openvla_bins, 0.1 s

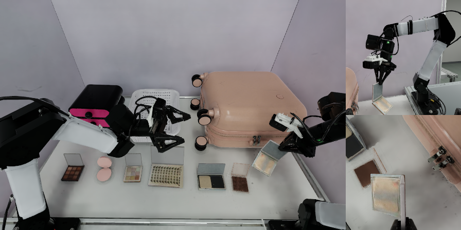R 379 112 610, -41 45 79, 58 -54 61, 3. L 32 37 519, 94 -2 -34, -25 65 -72, 91. Camera 682, 0 -75 -67

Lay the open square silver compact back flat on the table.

133 133 133 118 123 120 0 125 124 131 123 121 127 255
